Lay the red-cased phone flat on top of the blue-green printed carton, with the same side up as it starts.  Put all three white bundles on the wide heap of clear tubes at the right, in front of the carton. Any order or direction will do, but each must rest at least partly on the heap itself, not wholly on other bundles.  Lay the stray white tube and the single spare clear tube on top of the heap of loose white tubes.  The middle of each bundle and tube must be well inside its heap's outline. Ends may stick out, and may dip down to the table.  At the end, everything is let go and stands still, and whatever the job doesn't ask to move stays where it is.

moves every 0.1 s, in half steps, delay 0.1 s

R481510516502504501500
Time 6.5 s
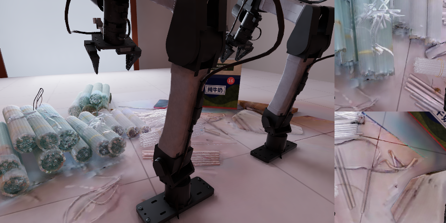C520 R572517476477588541583496555094 L456521400477586545584495554094

R462520536505508503500
R445532553508512502500
R438536568510516503500
R443530571514518504500
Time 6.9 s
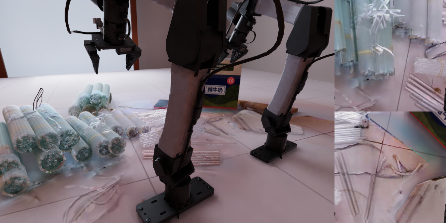C520 R566521479476588541583497555094 L456521400477586545584495554094

R442526572516520505493
R440524571517520506493
R436524576517522506500
R456518557513518506500
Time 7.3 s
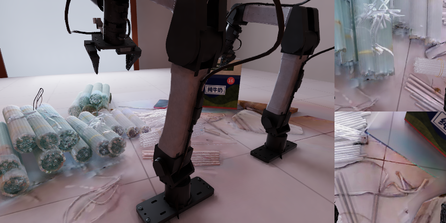C520 R556527487478586546586496550088 L456521400477586545584495554094

R455516559513518506492
R450518559516518505492
R436526564516518505500
R446522554514516504500
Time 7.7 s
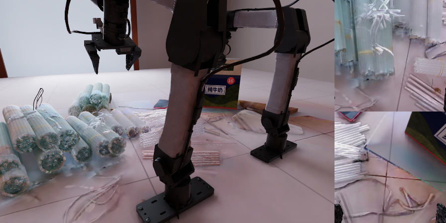C520 R549531494479584550589495545080 L456521400477586545584495554094

R450520556514518504490
R445516560517520506490
R433520565517520506495
R445508556516516508500
